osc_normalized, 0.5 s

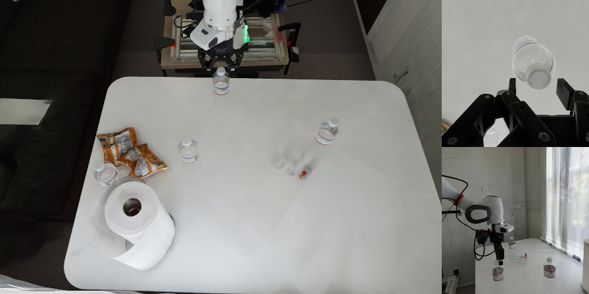R 353 -34 194, 1 0 -100, 0 100 0, 54. Camera 1000 -37 924, -45 0 -89, 1 100 0

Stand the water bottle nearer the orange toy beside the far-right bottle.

[0.552, -0.213, 0.238, 0.001, -0.013, -0.001, -0.31]
